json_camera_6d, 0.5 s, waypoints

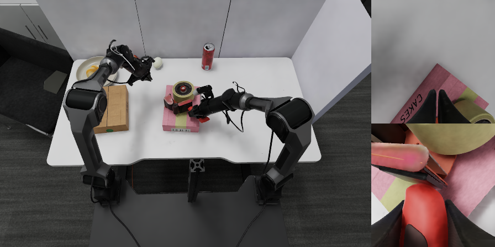R 36 -48 966, -59 17 79, 73 -29 62, 33. L -161 -200 984, 33 20 92, 70 -71 -10, 0. Camera 934, 1 -46 -89
{"right": {"position": [0.036, -0.048, 0.966], "rotation": [-0.328, -0.943, -0.047, 0.735, -0.286, 0.615], "gripper": 0.033}, "left": {"position": [-0.161, -0.200, 0.984], "rotation": [-0.632, -0.679, 0.373, 0.700, -0.707, -0.100], "gripper": 0.000}}

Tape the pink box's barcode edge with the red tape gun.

{"right": {"position": [0.029, -0.069, 0.939], "rotation": [-0.320, -0.942, -0.099, 0.713, -0.309, 0.629], "gripper": 0.000}, "left": {"position": [-0.161, -0.200, 0.984], "rotation": [-0.633, -0.679, 0.372, 0.700, -0.707, -0.100], "gripper": 0.000}}
